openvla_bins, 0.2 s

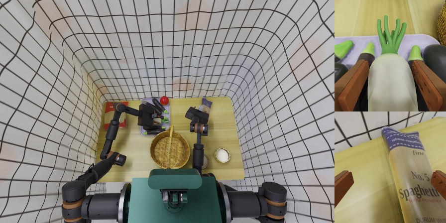R 231 -11 1177, 33 -37 87, 90 39 -18, 72. L -64 59 1163, 74 28 61, -1 91 -41, 38. Camera 1155, -1 -41 -91

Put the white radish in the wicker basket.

128 128 128 128 128 128 255 127 124 121 128 128 128 111
